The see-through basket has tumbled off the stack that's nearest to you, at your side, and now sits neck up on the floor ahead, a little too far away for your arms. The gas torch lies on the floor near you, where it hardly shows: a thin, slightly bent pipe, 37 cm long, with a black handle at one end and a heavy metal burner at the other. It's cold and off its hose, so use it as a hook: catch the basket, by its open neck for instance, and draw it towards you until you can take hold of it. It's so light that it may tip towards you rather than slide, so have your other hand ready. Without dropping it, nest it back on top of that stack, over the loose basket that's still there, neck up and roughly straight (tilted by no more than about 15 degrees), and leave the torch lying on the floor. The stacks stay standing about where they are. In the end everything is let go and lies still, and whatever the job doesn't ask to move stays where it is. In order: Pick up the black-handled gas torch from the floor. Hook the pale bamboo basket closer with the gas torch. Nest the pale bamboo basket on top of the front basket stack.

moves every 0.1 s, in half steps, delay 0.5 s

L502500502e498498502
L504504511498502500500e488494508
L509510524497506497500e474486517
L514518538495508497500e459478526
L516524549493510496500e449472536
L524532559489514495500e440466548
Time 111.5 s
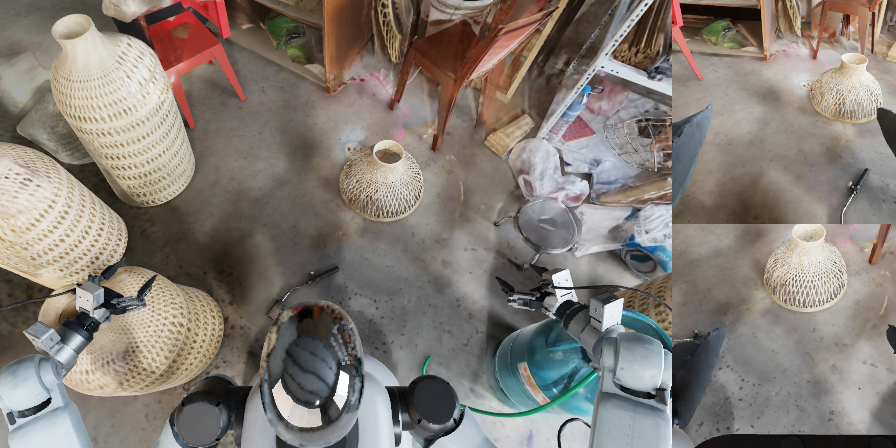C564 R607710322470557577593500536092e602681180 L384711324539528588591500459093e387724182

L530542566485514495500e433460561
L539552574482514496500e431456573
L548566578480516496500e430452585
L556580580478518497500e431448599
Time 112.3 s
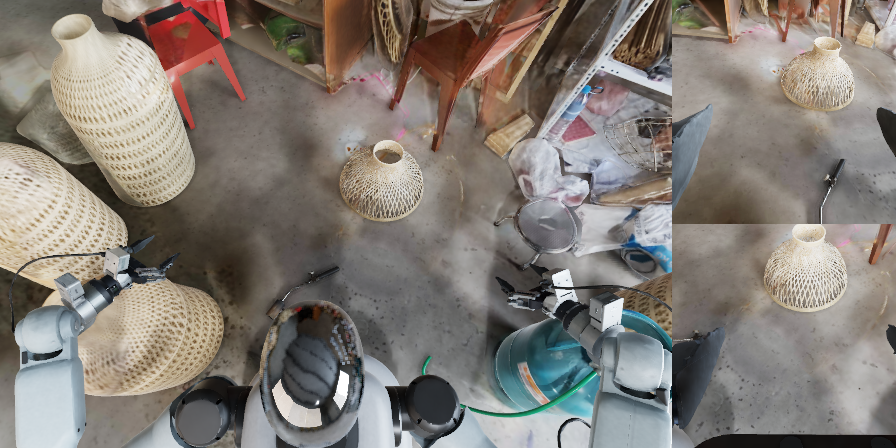C564 R607710322470557577593500536092e602681180 L396723346554538575583489445093e367712202

L586652546467516511500e482456656
L584660535466516515500e497462663
L584666520467518517500e514470667
L576670509470518524500e531472667
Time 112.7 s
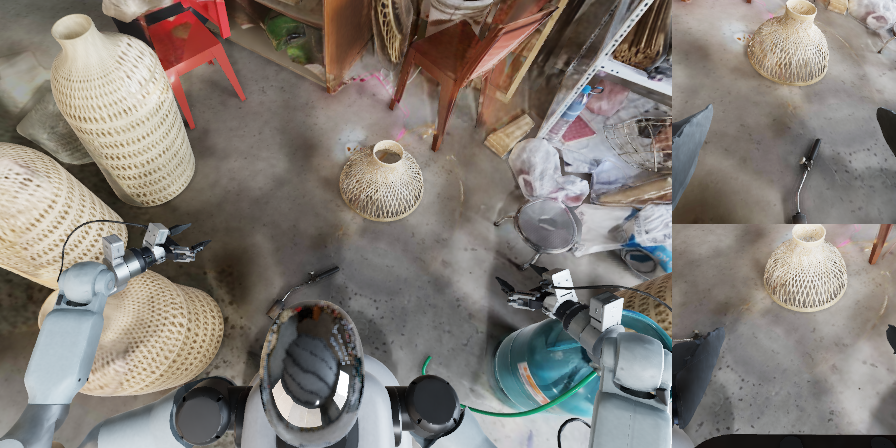C564 R607710322470557577593500536092e602681180 L409740359562549561576480439093e357703223

L568672497472516527500e548482662
L561670483473518529500e562490655
L551664474477518532500e576498648
L543654473482518533500e589504636
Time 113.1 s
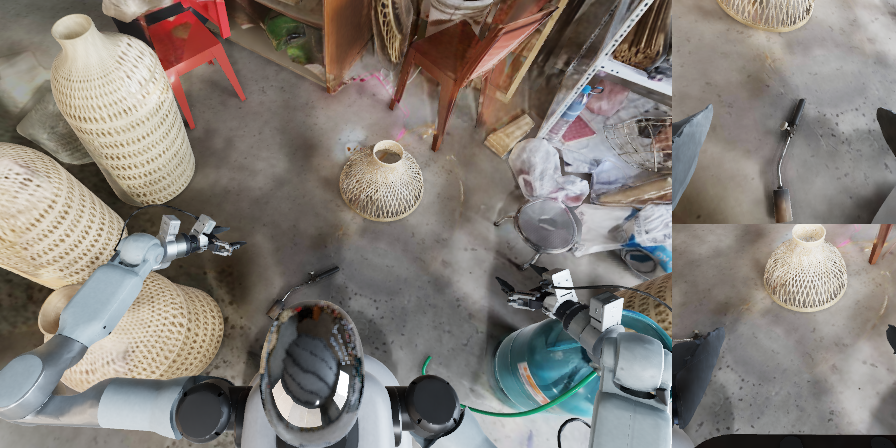C564 R607710322470557577593500536092e602681180 L427770368564566540570471435093e354695255

L535644471487520532500e598510624
L527630471489520532500e603516611
L520616476493520531500e608518595
L518602482497522530500e609520581
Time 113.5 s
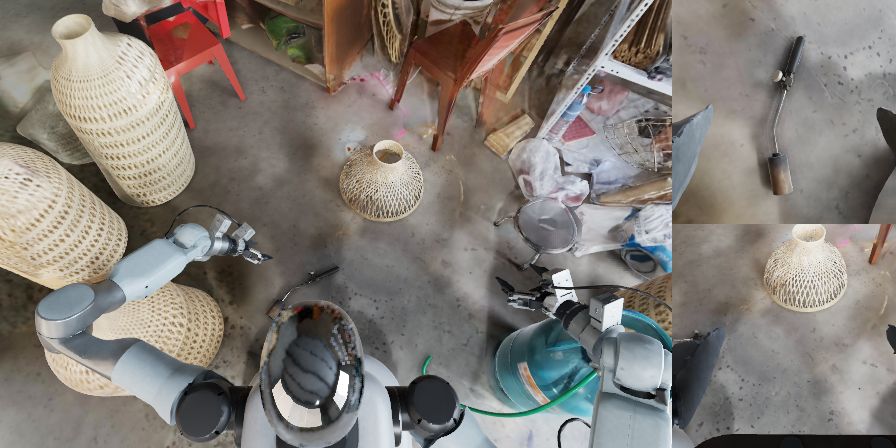C564 R607710322470557577593500536092e602681180 L442804367553583518567472432093e365691287

L516590485500522529500e606522568
L516576491501520525500e601524555
L515564497504518521500e593522543
L514552503504516517500e583518533
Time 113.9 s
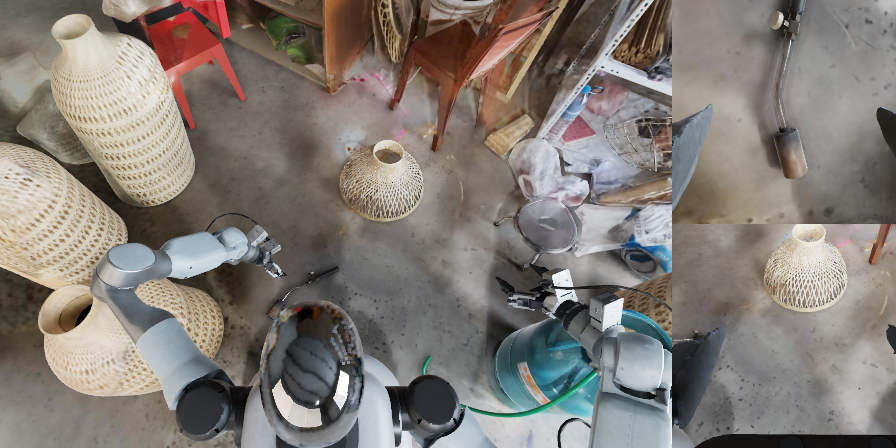C564 R607710322470557577593500536092e602681180 L450831361535594504562480424093e384693312

L514540503505514513500e571516524
L511530505506510511500e556514516
L508522502504508509500e541510511
L504514501501506504500e523508505
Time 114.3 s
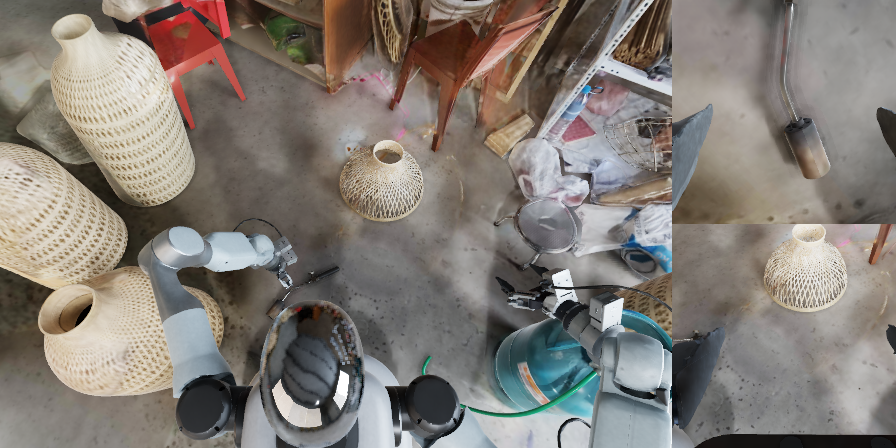C564 R607710322470557577593500536092e602681180 L455849358516599500552492415093e407697326

L499506504e510504502
L497502503
hold
hold
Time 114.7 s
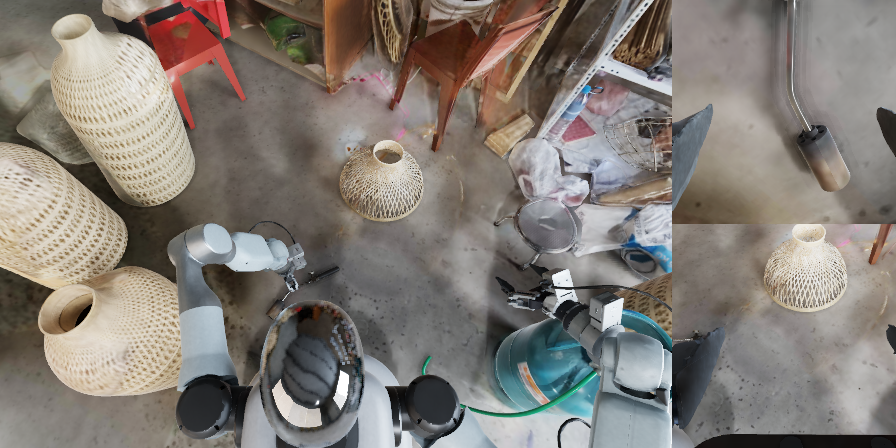C564 R607710322470557577593500536092e602681180 L458855359509600502546498411093e418700330

hold
L497530495500498500460
L493560492500498500460
L490570488500498502460
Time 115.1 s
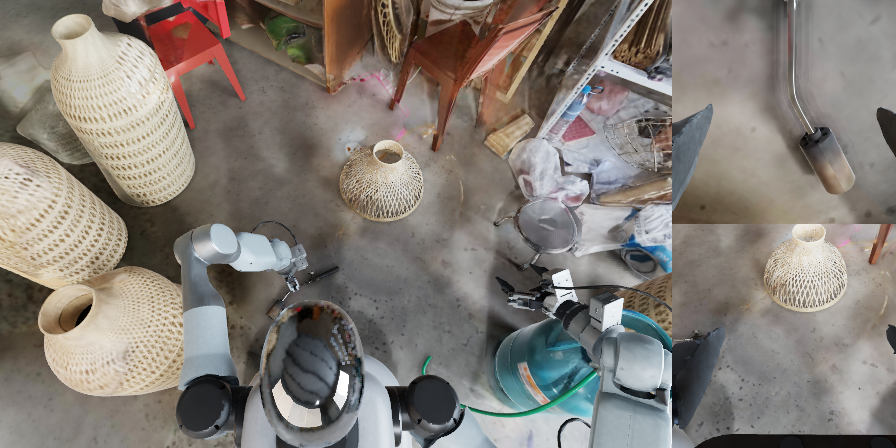C564 R607710322470557577593500536092e602681180 L458856359507600502544499410093e421702331

L491568494502498502468
L494566501502500500481
L494562499500500500489
L493538503e498540489
L497530505e498534489
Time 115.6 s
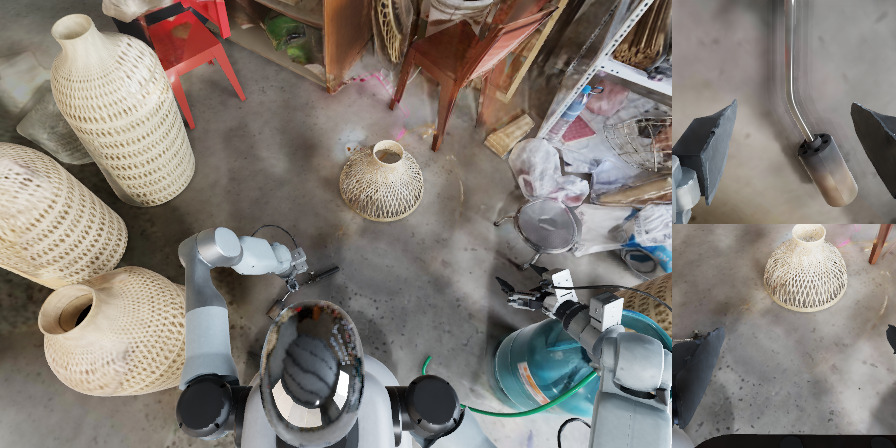C564 R607710322470557577593500536092e602681180 L458865357507600501545498411055e423708330

L501530506
L502532502
L503526505
L501520506
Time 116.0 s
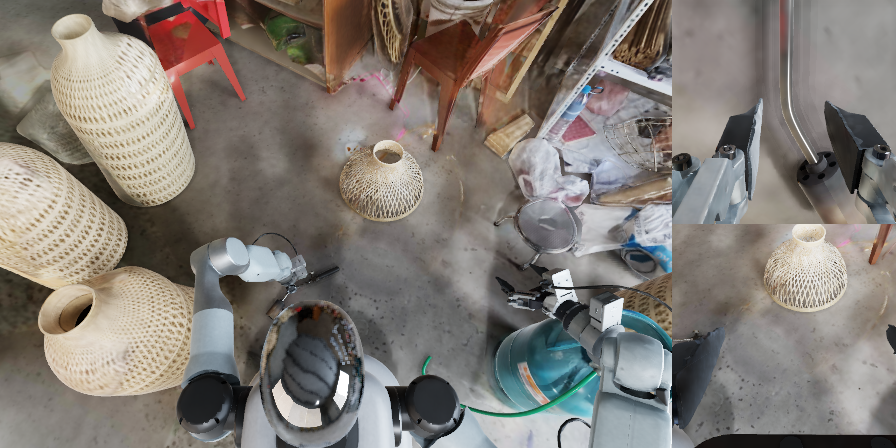C564 R607710322470557577593500536092e602681180 L457877356507600502545499410036e425719329

L502516502
L502512502
L502510502
L500510502
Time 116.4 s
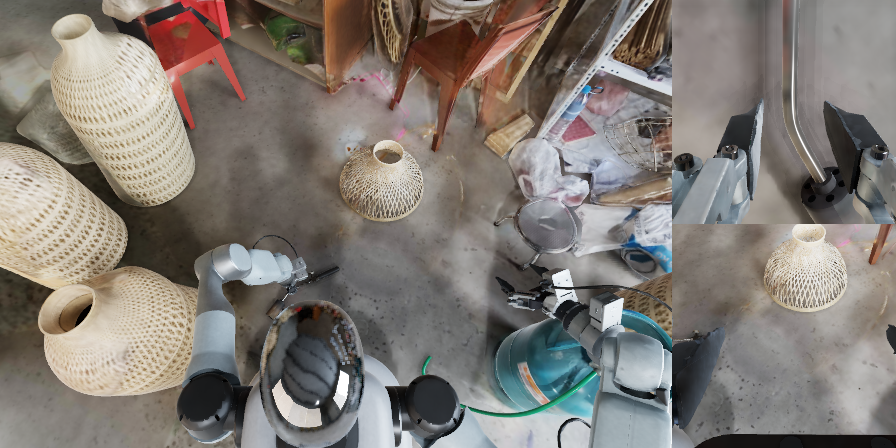C564 R607710322470557577593500536092e602681180 L457882356507600502545498411035e426724327

L500512502
L500512500
L500506502
hold
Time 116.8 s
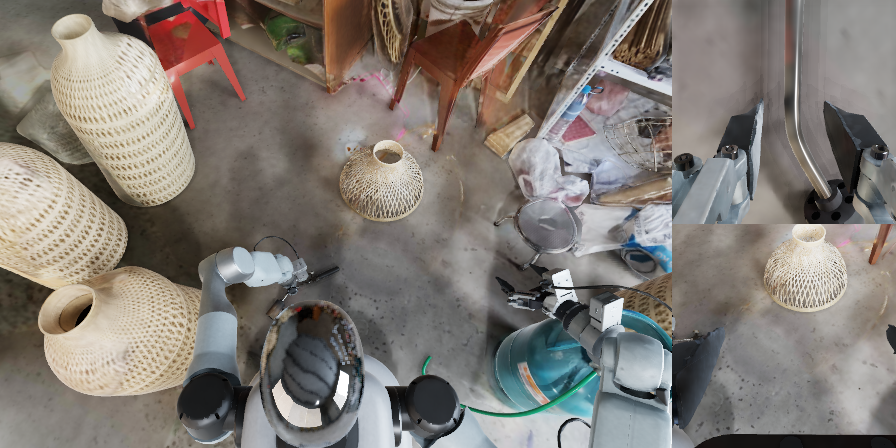C564 R607710322470557577593500536092e602681180 L457885357507600502545499411035e427728326

hold
hold
hold
L500500500500500500465
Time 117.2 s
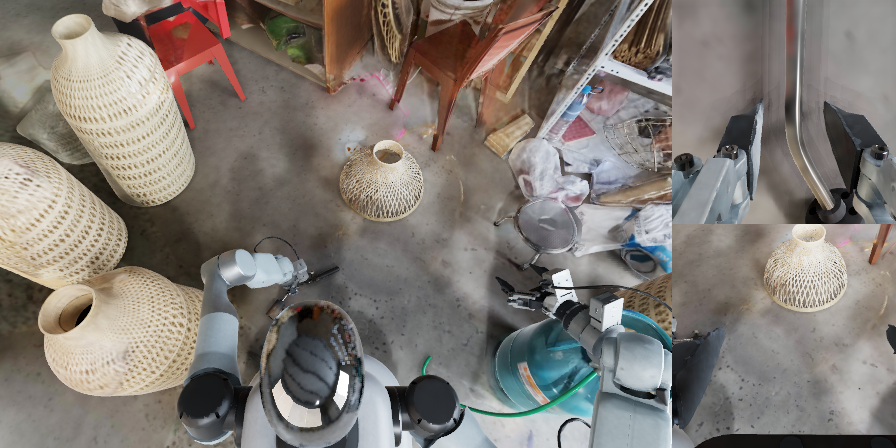C564 R607710322470557577593500536092e602681180 L457887357507600502545499411035e428729325

L500500500500500500465
L500500500500500500474
L500500500500500500491
L500500500500500500491
L500500500500500500491
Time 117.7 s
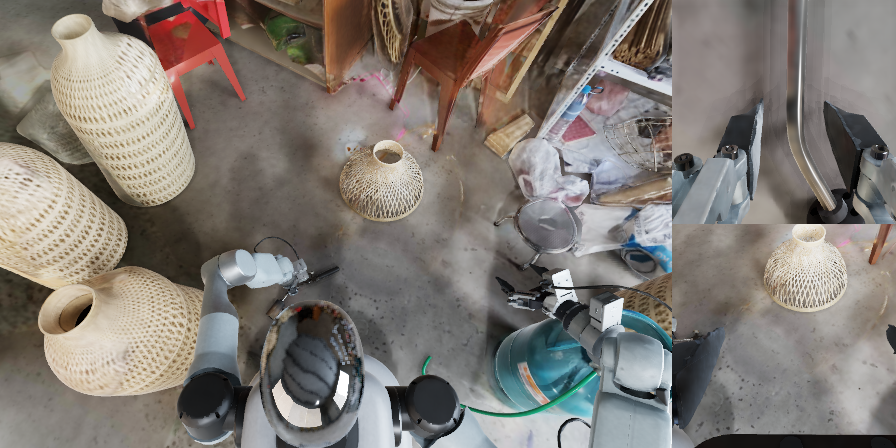C564 R607710322470557577593500536092e602681180 L457887357507600502545499411026e428730325

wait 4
L500468500
L500436500
L507410506505502497491
L516404503510504492491
L530412492516512485491
L538420488523516480491
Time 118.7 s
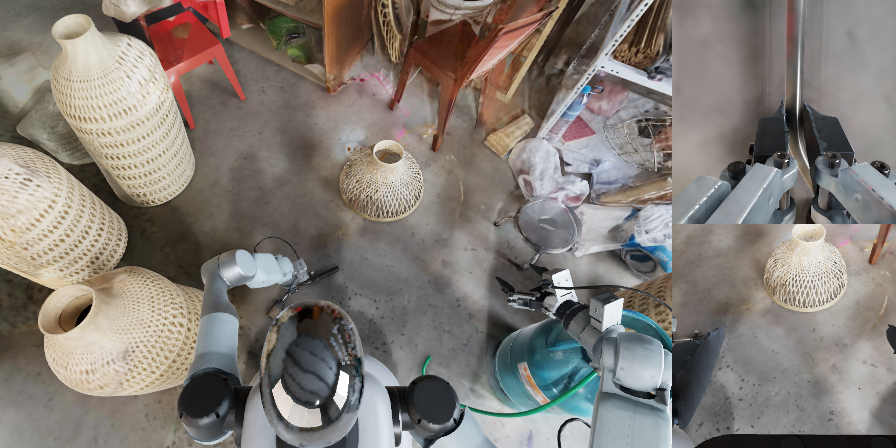C564 R607710322470557577593500536092e602681180 L457886356507600502545499411010e426726326

L526454485513510487491
L508486483501504494491
L503498497
L502498502
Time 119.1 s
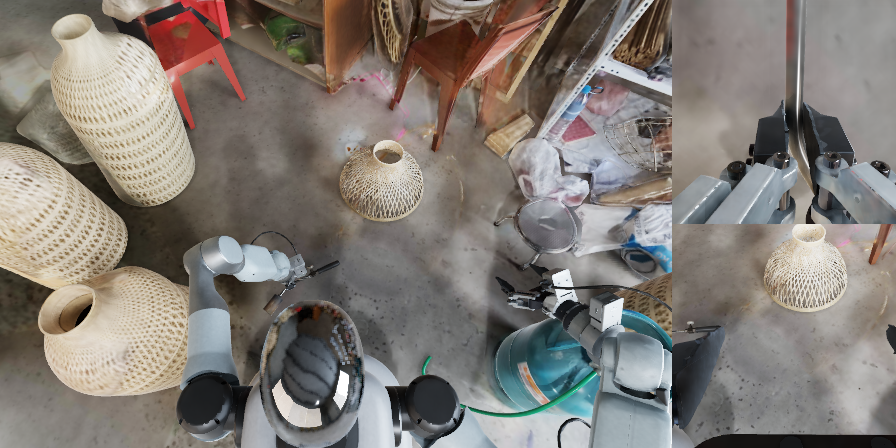C564 R607710322470557577593500536092e602681180 L458868359512599510542504409010e420713329

hold
L502498502
hold
hold
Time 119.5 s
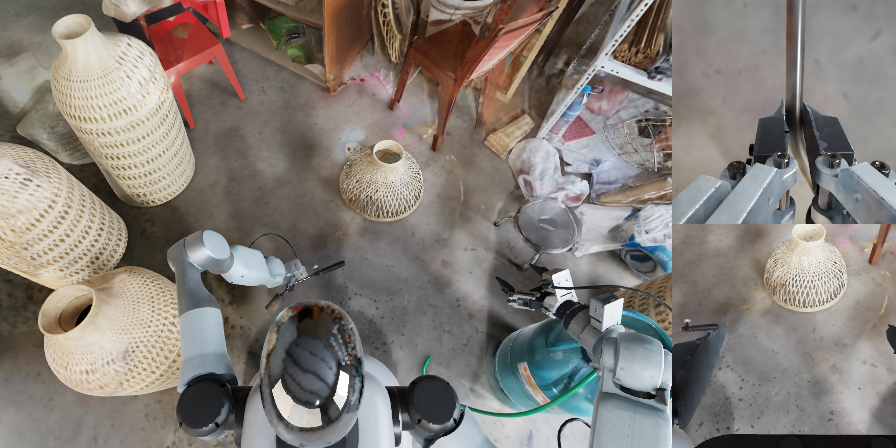C564 R607710322470557577593500536092e602681180 L461863357518597515537507408010e414706328

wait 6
L512470501512506492491
L524442501522514482491
L530430492525518479491
L528432486525516481491
L530432486525516479491
L531432490525518479491
L526432491525518481491
L528432492527516479491
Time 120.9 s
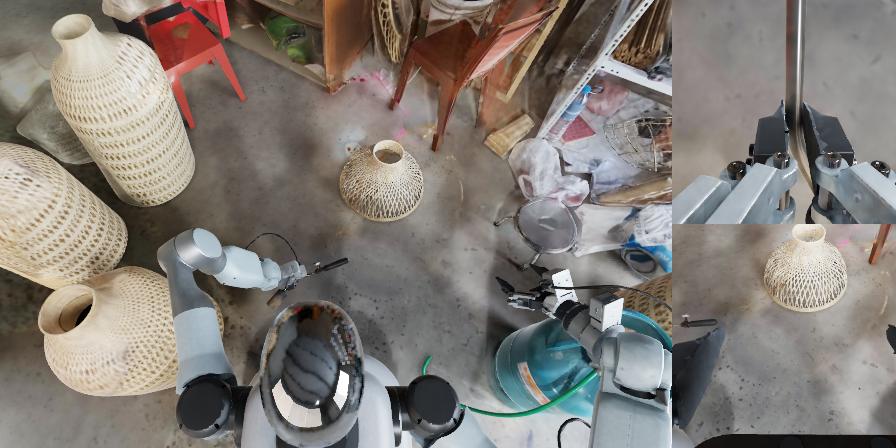C564 R607710322470557577593500536092e602681180 L466853359530592526531517407010e409701327

L528432494527516479491
L527434490525516479491
L528430496525516479491
L527430498525516479491
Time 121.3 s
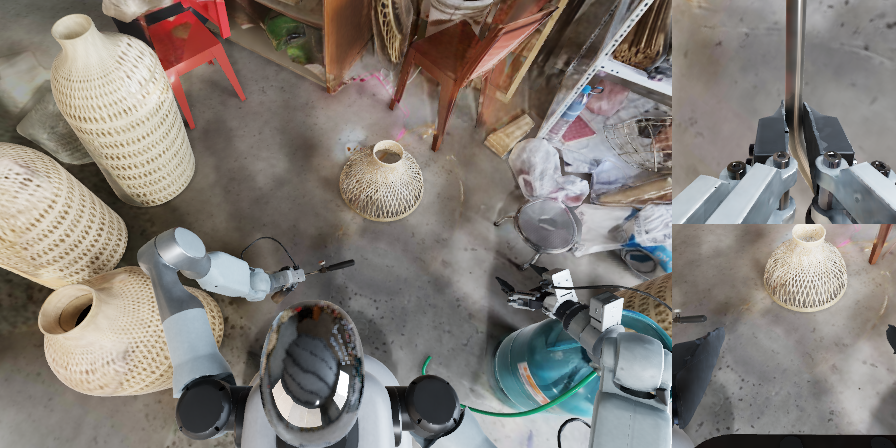C564 R607710322470557577593500536092e602681180 L471840359545581537524529407010e403696324

L527430498527516479491
L527432498527516479491
L527432498527516479491
L527432500527516479491
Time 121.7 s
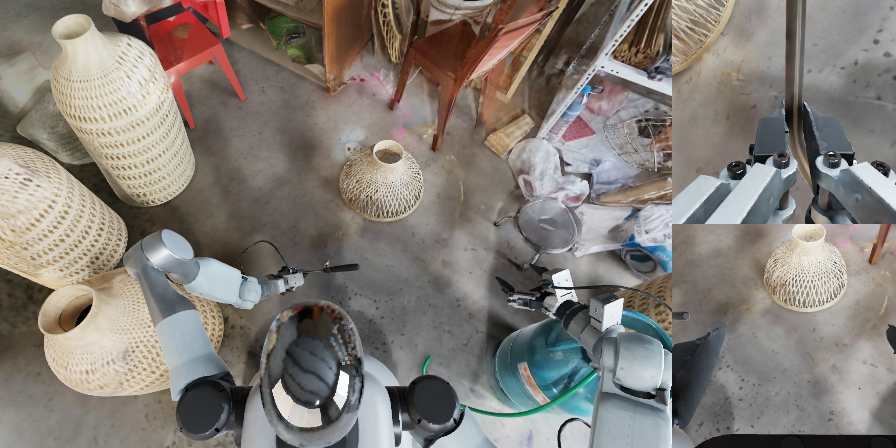C564 R607710322470557577593500536092e602681180 L478824358563563546518546413010e397693321

L526430502527514479491
L528430502528516477491
L528430502528516477491
L527430506527514479491
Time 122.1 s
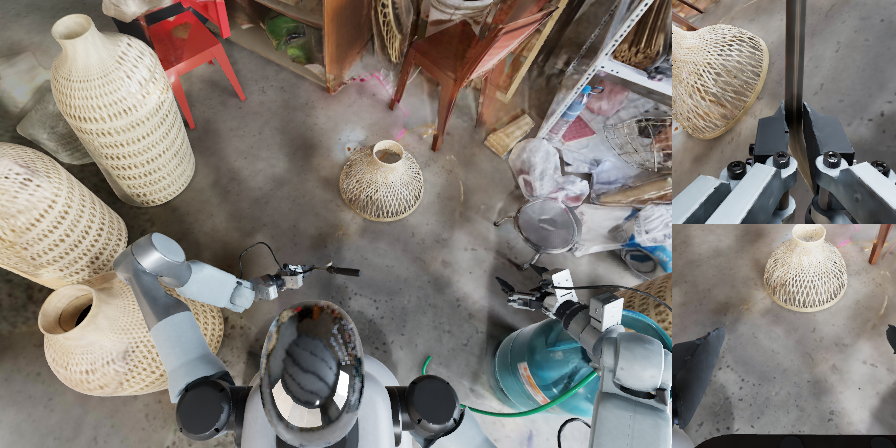C564 R607710322470557577593500536092e602681180 L485810358577543547514560421010e393694319

L528428504527514479491
L528428502528516477491e493524494
L515458505516508485491e493518494
L502486509505500495491
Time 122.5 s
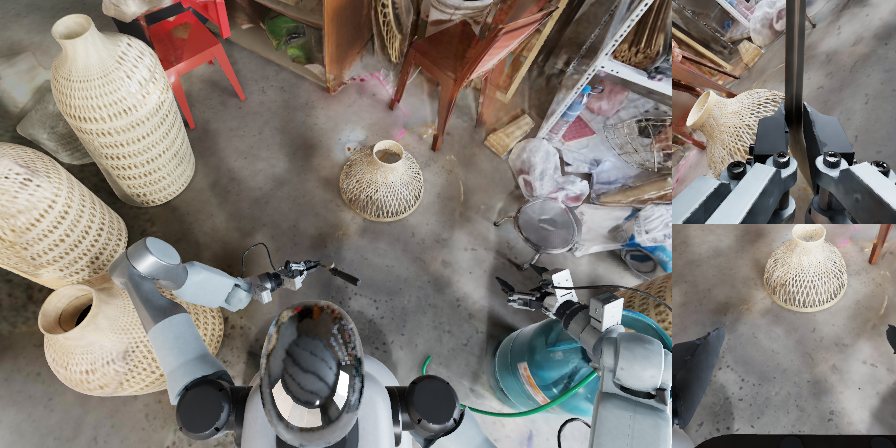C564 R607710322470557577593500536092e602681180 L491795358588521543515572433010e390696317

hold
hold
hold
R500502500e500504500
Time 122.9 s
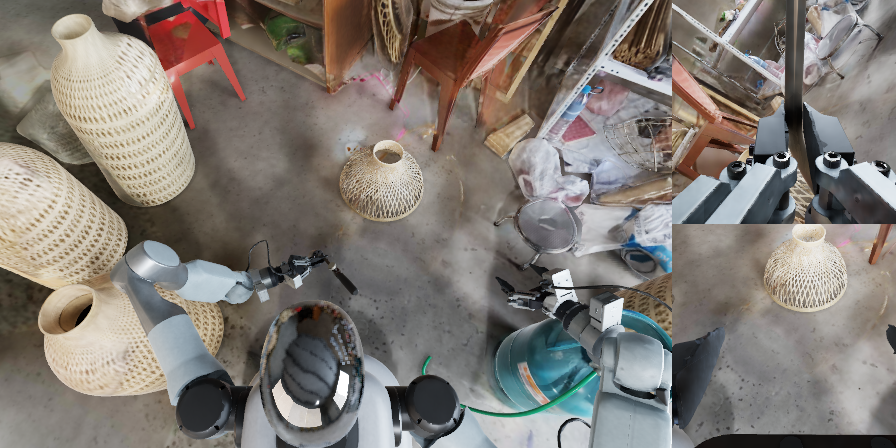C564 R607710322470557577593500536092e602681180 L496782358593503536519580444010e389699316

R500506502504498501500e502514498
R499514504508494500500e505528497
R497522505512492501500e507544497
R492530508514490501500e508558500
R483536513516486501500e511570505
R469540518520480500500e514580509
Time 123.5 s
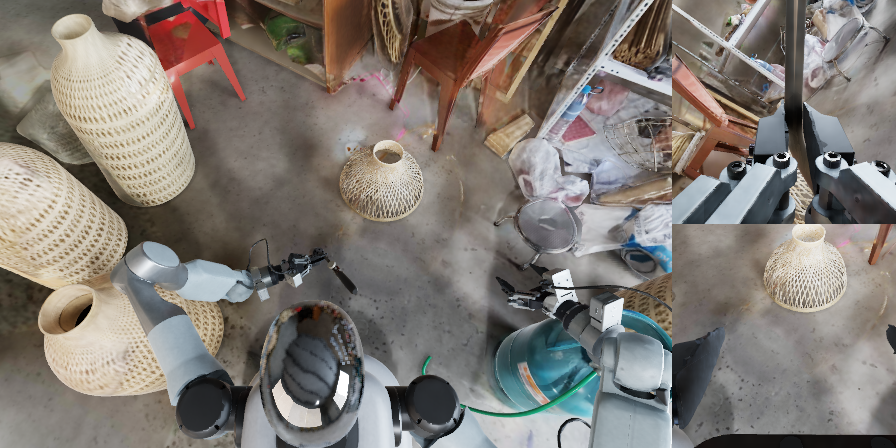C564 R607710322470556577593500536092e602682180 L496782359593502536520581444010e389700316

R458544523522476501500e515588516
R443548526523474499500e515594524
R428550531525470497500e514598532
R409548533528464496500e516598540
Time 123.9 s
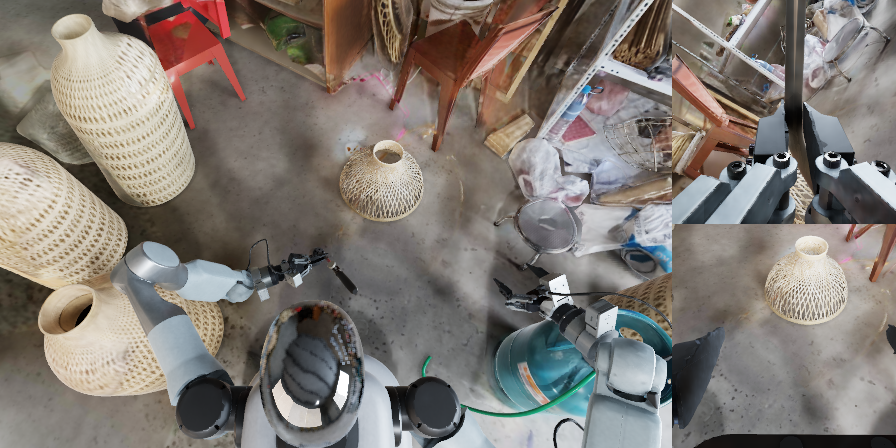C564 R607715324465549580590495542092e603693181 L496782358593502536520581444010e389700316

R394544534530460494500e517596551
R381540531531456490500e515594561
R369538526532454486500e516588569
R362532521532452485500e516580577
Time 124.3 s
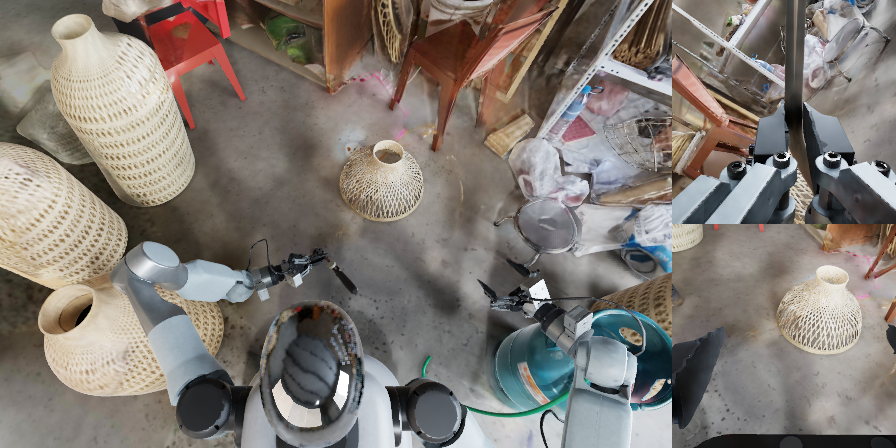C564 R597725329452537580581484556092e606710185 L496782358593502536520581444010e389700316

R360530512533450483500e517572582
R364530505533448479500e516562587
R369530498534448477500e516552587
R379530492534450475500e514542585
